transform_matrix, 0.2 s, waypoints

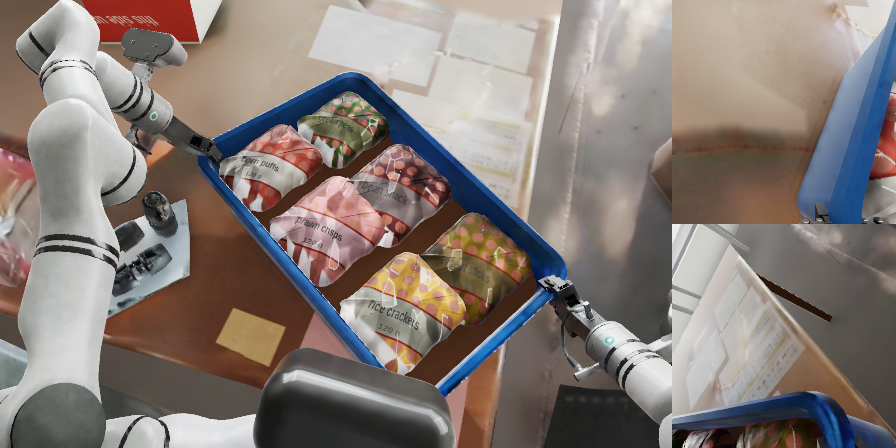R 384 -255 162, 67 33 -66, -42 -57 -71, 23. L 471 319 149, 23 -37 -90, -23 -92 32, 19. Camera 1 -2 952, 45 9 -89, 27 -96 3
right matrix: 0.613 -0.418 0.671 0.384 -0.752 -0.570 0.332 -0.255 0.244 -0.707 -0.663 0.162; gripper: 0.023
left matrix: 0.947 -0.228 0.227 0.471 -0.134 -0.920 -0.368 0.319 0.293 0.318 -0.902 0.149; gripper: 0.019

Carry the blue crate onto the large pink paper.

right matrix: 0.605 -0.397 0.691 0.391 -0.755 -0.561 0.340 -0.255 0.253 -0.727 -0.639 0.173; gripper: 0.000
left matrix: 0.941 -0.236 0.244 0.476 -0.132 -0.916 -0.379 0.317 0.313 0.324 -0.893 0.158; gripper: 0.000
